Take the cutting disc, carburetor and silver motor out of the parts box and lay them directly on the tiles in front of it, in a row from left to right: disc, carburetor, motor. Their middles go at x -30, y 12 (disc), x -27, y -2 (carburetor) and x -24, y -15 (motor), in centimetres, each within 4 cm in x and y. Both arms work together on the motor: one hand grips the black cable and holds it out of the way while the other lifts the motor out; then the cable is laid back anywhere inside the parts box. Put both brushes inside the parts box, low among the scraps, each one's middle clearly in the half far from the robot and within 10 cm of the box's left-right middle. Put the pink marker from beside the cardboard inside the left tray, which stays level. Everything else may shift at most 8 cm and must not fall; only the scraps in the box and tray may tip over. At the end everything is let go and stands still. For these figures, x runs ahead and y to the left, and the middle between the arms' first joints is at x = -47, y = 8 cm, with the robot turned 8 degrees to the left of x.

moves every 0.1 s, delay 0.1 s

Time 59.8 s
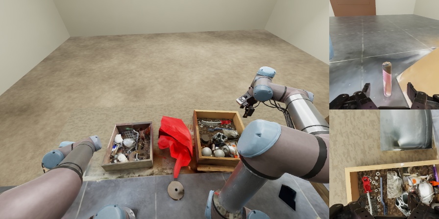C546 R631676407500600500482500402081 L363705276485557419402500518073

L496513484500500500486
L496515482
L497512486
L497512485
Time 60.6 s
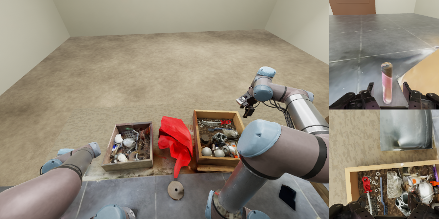C546 R631676407500600500482500402081 L361711269485557420402500518059

L497513482
L497512482
L498510486
L498507489
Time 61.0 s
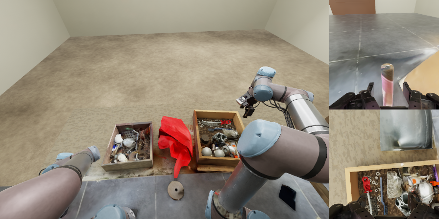C546 R631676407500600500482500402081 L360714265485557420402500518059

L499504494
L500502497
L500500499500500501460
L500499500500500501460
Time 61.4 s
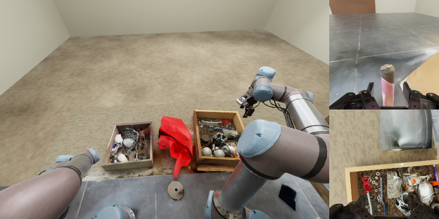C546 R631676407500600500482500402081 L360715263485557420402500518059

L500498500500500501460
L500497500
L500496500500500500460
L500496500500500500467
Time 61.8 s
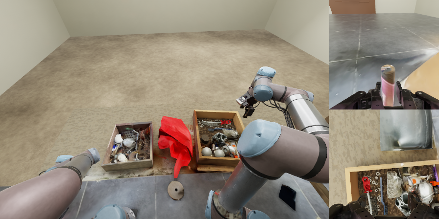C546 R631676407500600500482500402081 L360715263485557419402499518030

L500495501500500500473
L499494501500500500473
L501474509500500500473
L502454517
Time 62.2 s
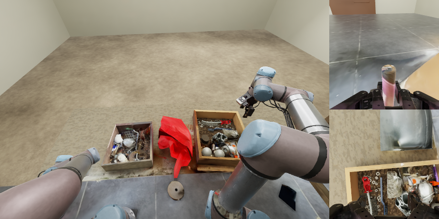C546 R631676407500600500482500402081 L360714263485557419402500518027

L506437528
L509427536
L515422539
L520420541
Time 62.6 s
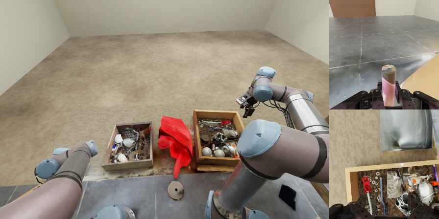C546 R631676407500600500482500402081 L361702268485557419402500518027

L517438531
L521438530
L525437530
L529431533
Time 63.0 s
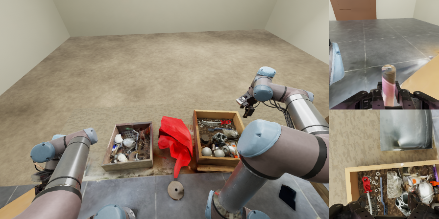C546 R631676407500600500482500402081 L366685276485557419402500518027

L532426535
L534423536
L526440528
L527439528
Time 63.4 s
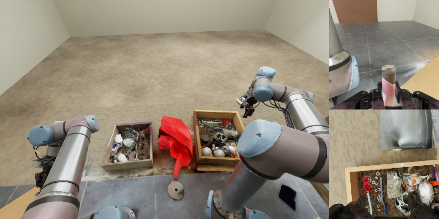C546 R631676407500600500482500402081 L373669285485557419402500518027

L519457519
L514469514
L508482508
L504490504
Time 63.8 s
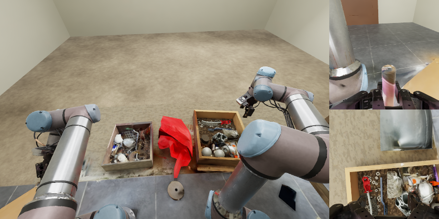C546 R631676407500600500482500402081 L378657290485557419402500518027

L502495502
L501497501
L501498500
hold
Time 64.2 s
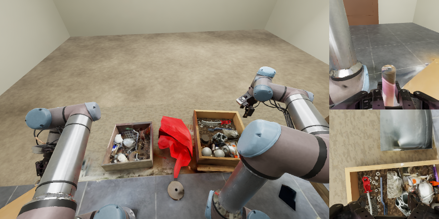C546 R631676407500600500482500402081 L379656290485557419402499518027

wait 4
L500502502501500500490
L500507507503500502490
L501514516506501503490
L503523526509501506490
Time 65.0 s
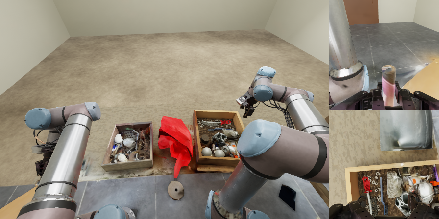C546 R631676407500600500482500402081 L379656291485558420402499518027

L506531537513502508490
L509539549517503510490
L513546559521503511490
L517551569525503512490
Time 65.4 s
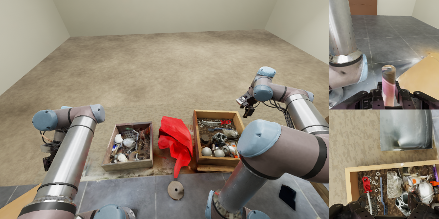C546 R631676407500600500482500402081 L380663299480565426402491519027

L523555578529503512490
L530556584532503511490
L538556590534502509490
L546554593536502507490
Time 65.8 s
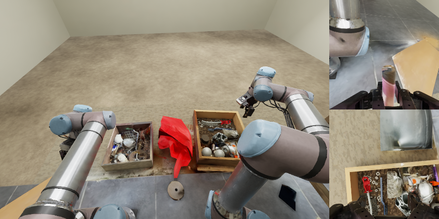C546 R631676407500600500482500402081 L385675317471577444404477518027

L554552594538501505490
L562547593539501502490
L569542590540501499490
L575536585539501496490
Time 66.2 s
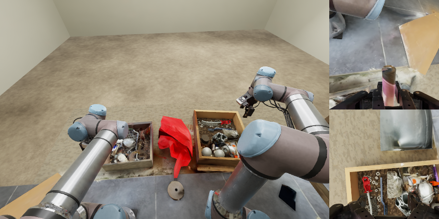C546 R631676407500600500482500402081 L398688339467589470406468511027

L580530579538500493490
L584524571537500490490
L585518563535500488490
L585513554532500486490
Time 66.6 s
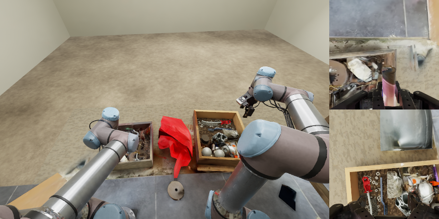C546 R631676407500600500482500402081 L417696359471596501404471501027

L583508545529500485490
L578504536526501484490
L572500528523501484490
L564498521520501485490
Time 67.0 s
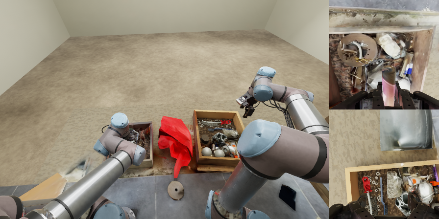C546 R631676407500600500482500402081 L437698370483595525401484496027

L555497516516501487490
L544497511513501489490
L532497507509501492490
L520498504505500495490
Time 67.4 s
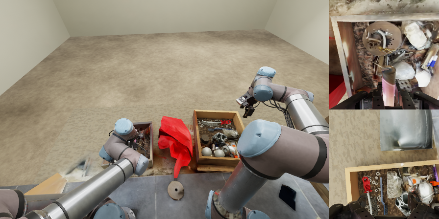C546 R631676407500600500482500402081 L450698374494592539400496495027

L511499502503500497490
L506500501
L503500500
hold
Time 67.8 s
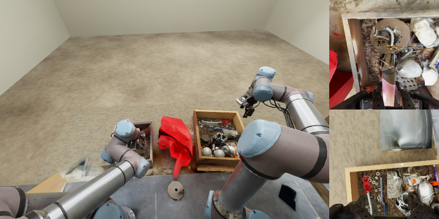C546 R631676407500600500482500402081 L454697375497591542400500495027

hold
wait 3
L499506500
L499512500
L499518500
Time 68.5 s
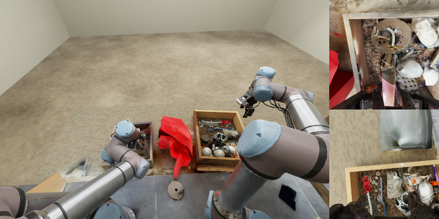C546 R631676407500600500482500402081 L455698375498591542400500495027

L499522500
L499524500
L499525500
L499521500
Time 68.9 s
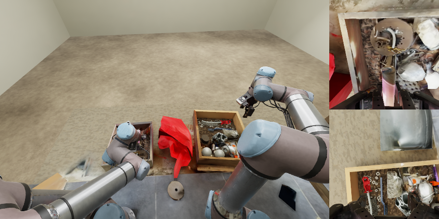C546 R631676407500600500482500402081 L454702375498591542400500495027

L499521500
L499522500
L500523500
L500524500
